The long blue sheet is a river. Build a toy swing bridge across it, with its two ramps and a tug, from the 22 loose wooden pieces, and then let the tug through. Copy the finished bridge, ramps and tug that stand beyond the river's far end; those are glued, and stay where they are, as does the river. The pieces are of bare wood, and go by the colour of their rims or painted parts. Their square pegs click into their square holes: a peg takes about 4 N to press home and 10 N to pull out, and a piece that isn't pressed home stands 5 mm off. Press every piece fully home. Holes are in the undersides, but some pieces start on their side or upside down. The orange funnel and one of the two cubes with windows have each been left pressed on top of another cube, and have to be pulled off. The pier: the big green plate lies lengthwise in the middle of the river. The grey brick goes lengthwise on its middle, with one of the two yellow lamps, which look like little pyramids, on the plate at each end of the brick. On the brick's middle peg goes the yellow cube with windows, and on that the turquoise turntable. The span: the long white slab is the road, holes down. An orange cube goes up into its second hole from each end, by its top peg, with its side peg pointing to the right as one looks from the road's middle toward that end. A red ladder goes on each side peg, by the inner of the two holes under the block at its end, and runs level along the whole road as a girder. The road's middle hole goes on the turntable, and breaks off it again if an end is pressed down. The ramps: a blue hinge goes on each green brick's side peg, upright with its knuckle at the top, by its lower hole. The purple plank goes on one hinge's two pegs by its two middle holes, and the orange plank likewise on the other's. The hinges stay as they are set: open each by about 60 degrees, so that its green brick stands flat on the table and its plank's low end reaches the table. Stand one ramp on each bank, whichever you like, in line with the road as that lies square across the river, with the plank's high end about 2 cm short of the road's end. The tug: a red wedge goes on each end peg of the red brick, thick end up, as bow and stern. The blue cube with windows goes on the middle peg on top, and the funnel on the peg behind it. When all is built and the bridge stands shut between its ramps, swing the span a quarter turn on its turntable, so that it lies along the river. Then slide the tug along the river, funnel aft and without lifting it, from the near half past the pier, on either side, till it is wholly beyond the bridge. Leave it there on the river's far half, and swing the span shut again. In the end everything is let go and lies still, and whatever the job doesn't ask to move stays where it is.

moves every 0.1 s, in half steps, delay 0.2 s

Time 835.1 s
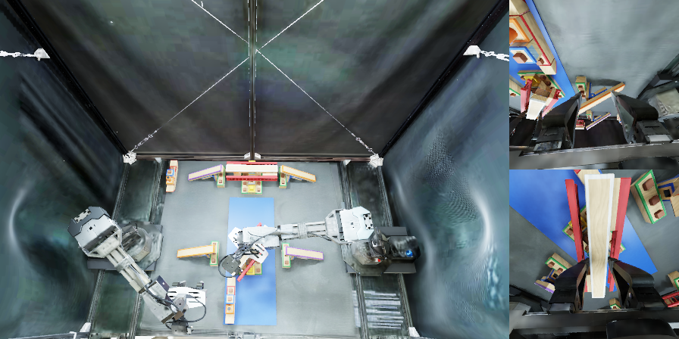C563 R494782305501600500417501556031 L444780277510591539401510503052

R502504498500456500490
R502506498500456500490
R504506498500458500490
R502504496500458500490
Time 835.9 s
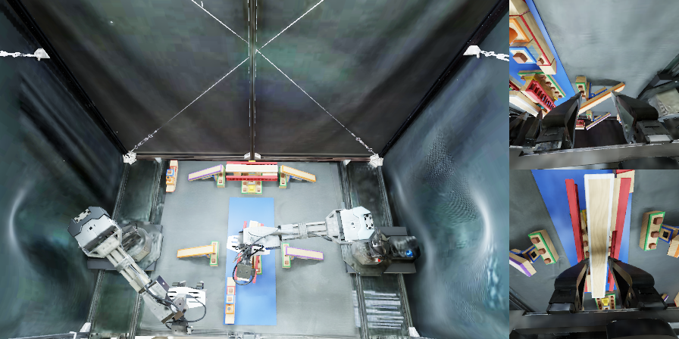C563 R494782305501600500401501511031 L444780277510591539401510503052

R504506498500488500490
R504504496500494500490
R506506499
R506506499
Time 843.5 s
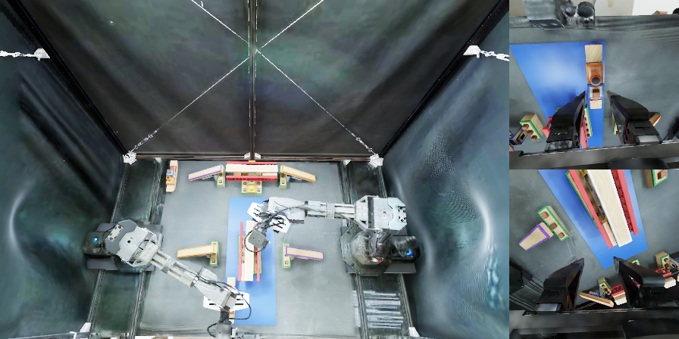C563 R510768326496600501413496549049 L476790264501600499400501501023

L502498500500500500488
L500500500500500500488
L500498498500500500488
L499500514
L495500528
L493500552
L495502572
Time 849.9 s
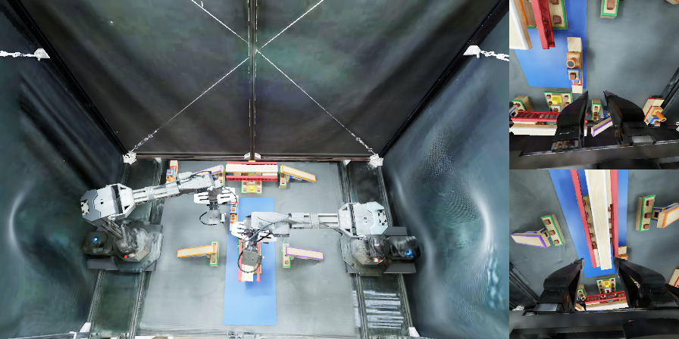C563 R497766309500600500401500511049 L459774353506600503401506487027

R487528487500492500500 L467492511502490496500
R495518493 L483500508500494498500
R500514496 L493502505
R502508496 L499502506
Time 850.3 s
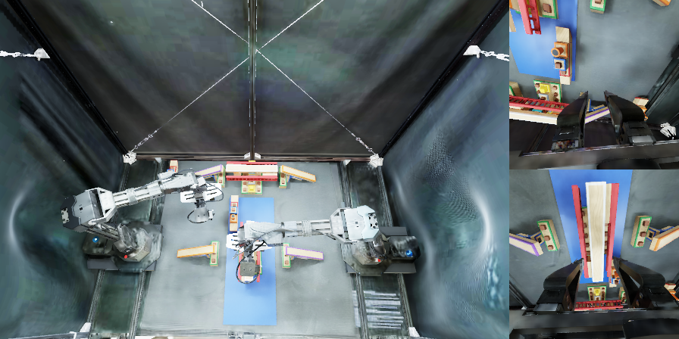C563 R494771306500600500400500505049 L452772354509600505402509481027

R502508496 L499504506
R502508496 L499502506
R502506496 L500504504
R502504496 L500504504
hold
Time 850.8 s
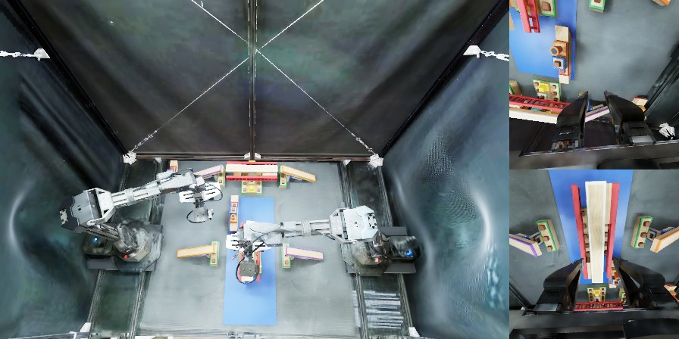C563 R494771306501600500400501504049 L452772354509600505402510480027

L500504502
hold
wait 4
R498512500
R498524502
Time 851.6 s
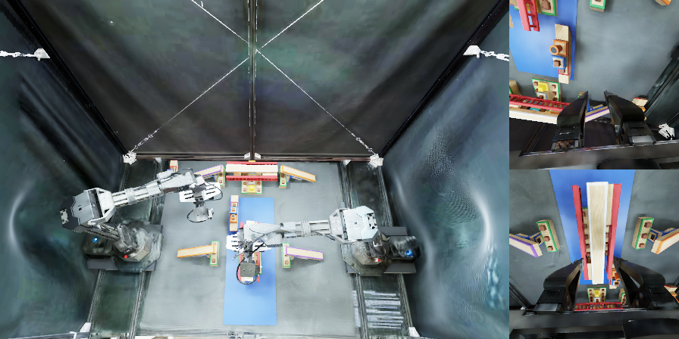C563 R494772305501600500400501504049 L452772354509600504402509480027

R500542500500498502500
R500552500
R500544500
R500532498
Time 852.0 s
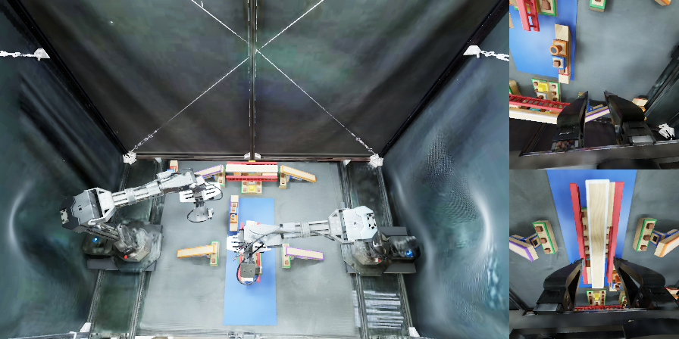C563 R494779305500600500400500503049 L452772354509600504402509480027

R500516498
R500510498
hold
hold
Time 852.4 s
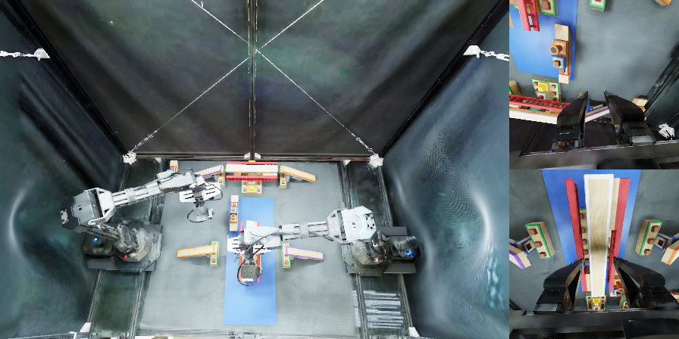C563 R494781305499600500400499503049 L452772354509600504402509480027

hold
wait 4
R500500500500500498460
R500498502500500500460
R498498502500500500464
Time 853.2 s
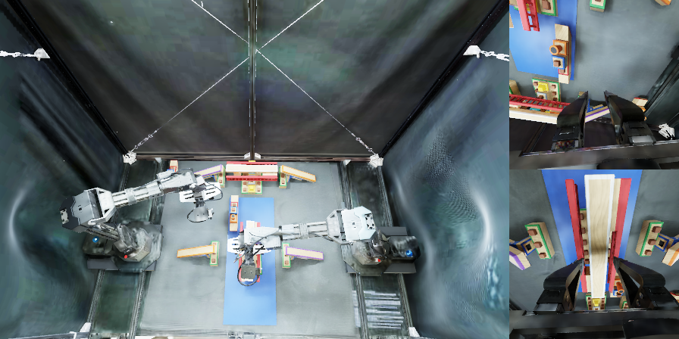C563 R494782305500600500400500503037 L452772354509600504402509480027

R498496500500500502470
R498496502500500500470
R498498502500500500470
R498500500
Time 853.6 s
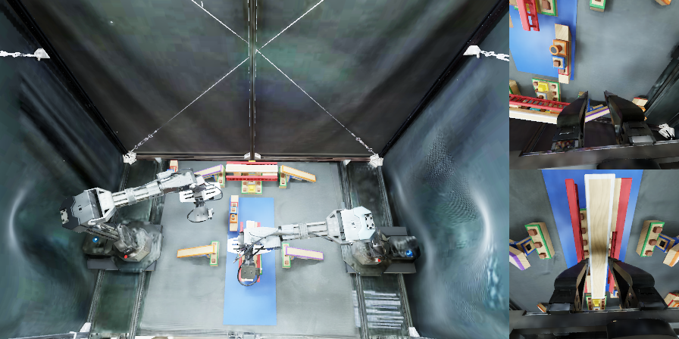C563 R494782305500600500400500503031 L452772354509600504402509480027

R498502502
R498502500500508502490
R498502500500514500490
R498504500500528500490
R498502502500538500490
R498502500500542500490
R498500500500542500490
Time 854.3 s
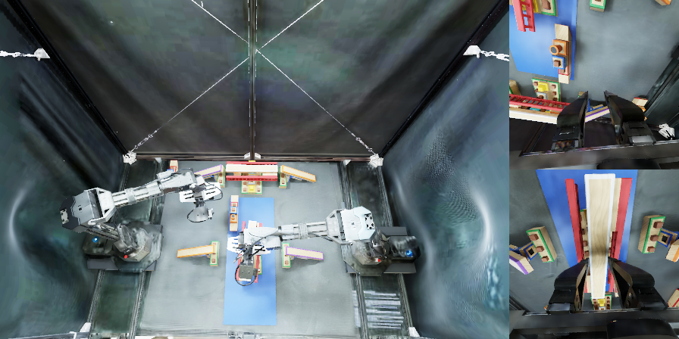C563 R494782305500600500401500517031 L452772354509600504402509480027

R498502498500542500490
R498504500500544500490
R498504500500544500490
R496502500500542500490
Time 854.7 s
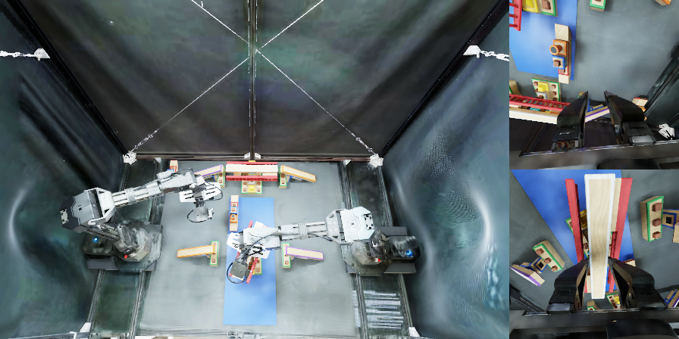C563 R494782305500600500410500543031 L452772354509600504402509480027

R498504500500542500490
R498502500500544500490
R498504500498544500490
R498502500498544502490
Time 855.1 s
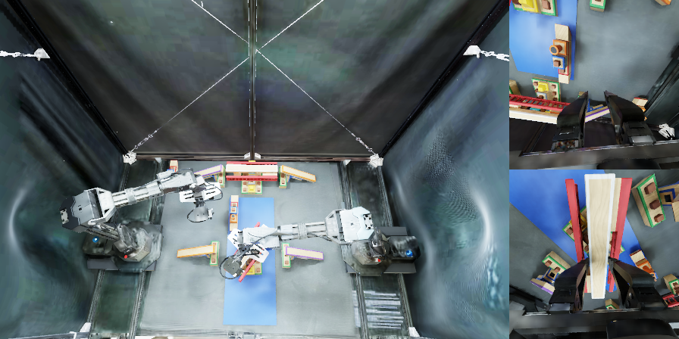C563 R494782305500600501424500565031 L452772354509600504402509480027

R498504500500544500490
R498502500500542500490
R498502500500542500490
R498502500500544500490
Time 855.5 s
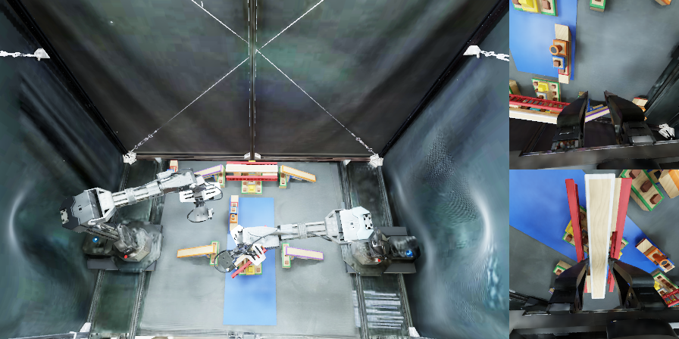C563 R494782306500600500447500585031 L452772354509600504402509480027

R498502500500544500490
R498502500500542500490
R498502498500542500490
R496502500500542500490
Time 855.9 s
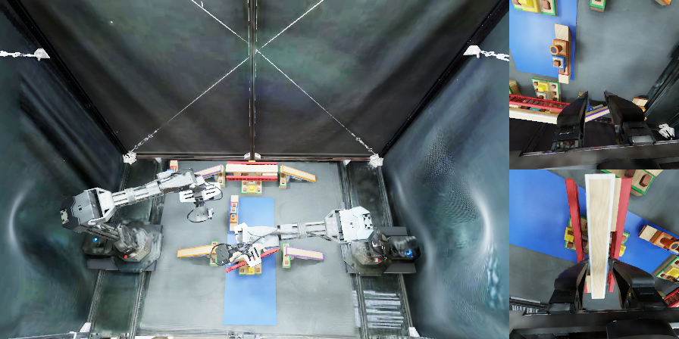C563 R494782306500600500469500595031 L452772354509600504402509480027

R498500500500540500490
R498502502500538500490
R498502500500528500490
R498502500500520502490
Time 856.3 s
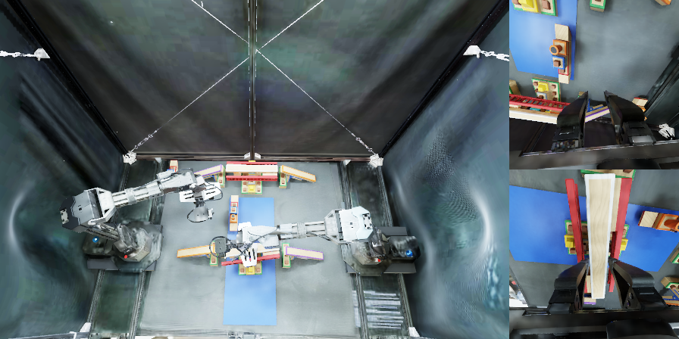C563 R494782306500600500493500600031 L452772354509600504402509480027

R498502500500510502490
hold
hold
hold
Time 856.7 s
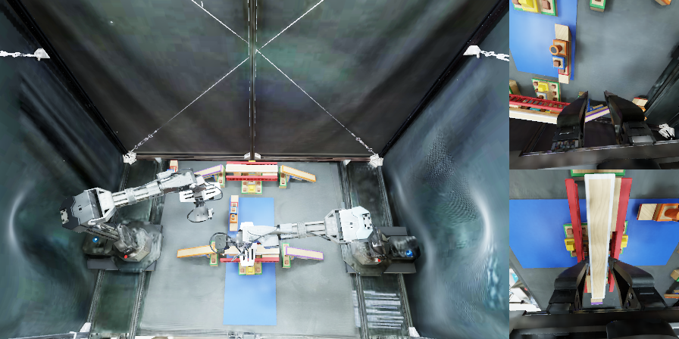C563 R494782306500600500501500600031 L452772354509600504402509480027

hold
hold
hold
hold
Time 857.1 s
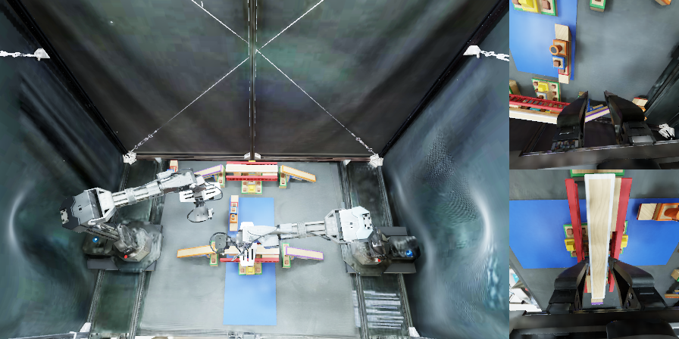C563 R494782306500600500501500600031 L452772354509600504402509480027

hold
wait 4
R500502500500500498520 L486498501500496498500
R498502500500500500520 L472494499500492498500
R498502500500500500517 L440492498503484494500
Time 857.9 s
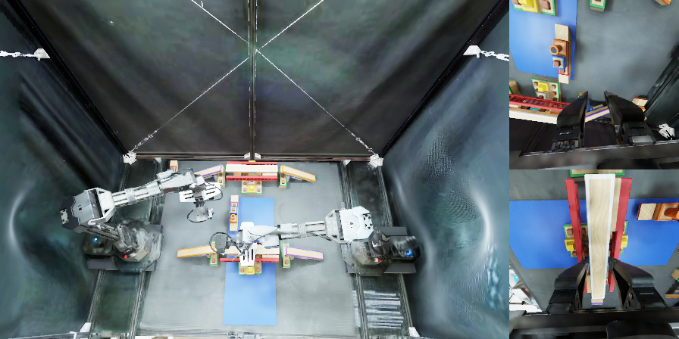C563 R494782306500600500501500600032 L452772354509600504402509480027

L414492498503478490500
L410498495503478490500
L418504494503478492500
R504484502 L442508493503484494500
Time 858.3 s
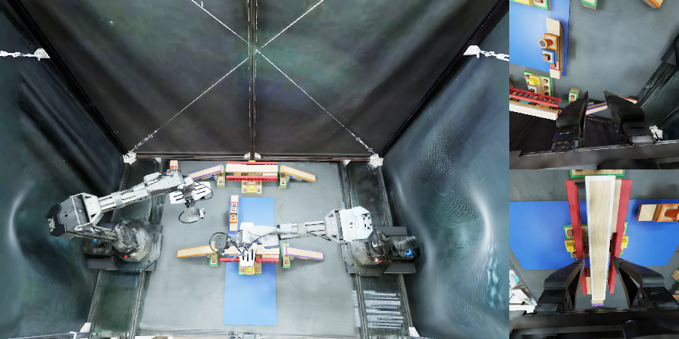C563 R494783306499600500502500600049 L440771354513599507406514471027

R506472501 L461508492502488496500
R520442504 L480508496500494498500
R532416505499502506500 L488506499
R569412511499502512500 L494508501
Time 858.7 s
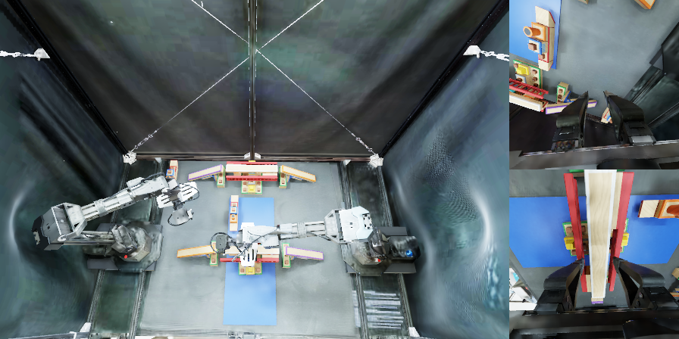C563 R496781306502600500502500600049 L432771352516598510408518464027

R605434516499502514500 L494506499
R625458520501504514500 L496506500
R629476520501504514500 L496506498
R631496518501504512500 L498504500
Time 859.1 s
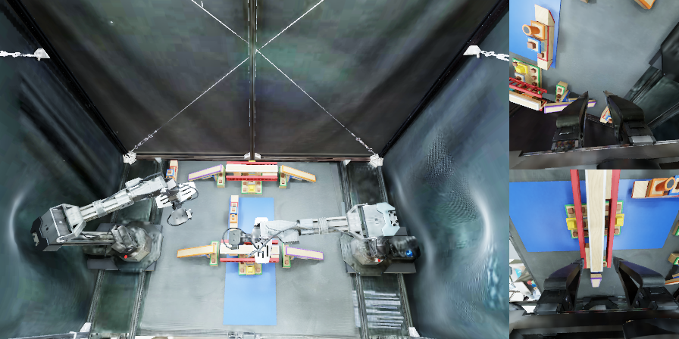C563 R514768307494600500503500600049 L432771353516598510409518463027

R633508517501504512500 L498504500
R621520516501504510500
R607526514499502508500
R585532512500502504500
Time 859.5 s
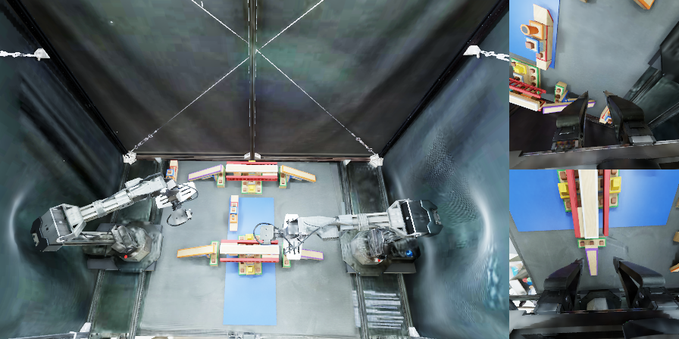C563 R536768309486599500505501600049 L431771352515598509409518463027

R569532509500502504500
R546526506
R532520505
R518516506
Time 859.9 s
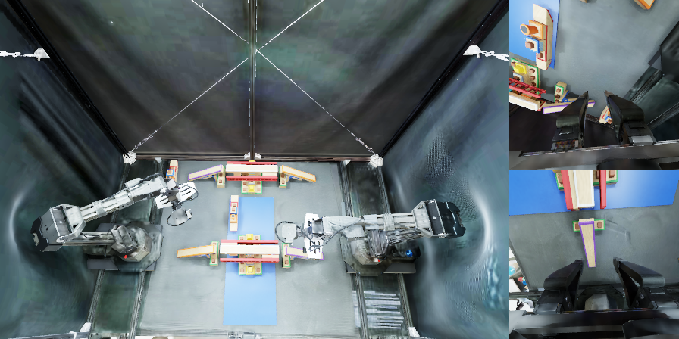C563 R546771310482598500506501600049 L431771352515598509409518463027

R508512505
R504510504
R502510504
R502510504
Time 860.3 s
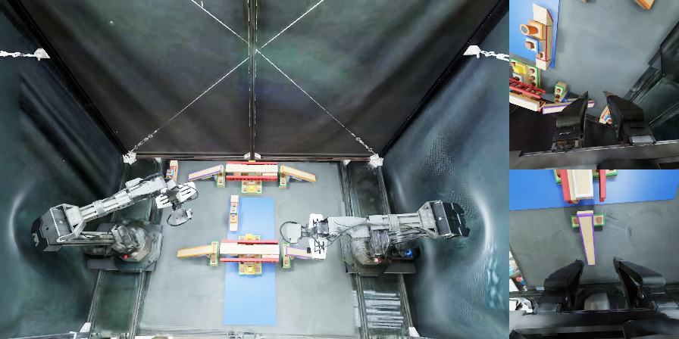C563 R548772310482598500506501600049 L431772352515598509409518463027

R502512504
R502510502
R502506502
hold
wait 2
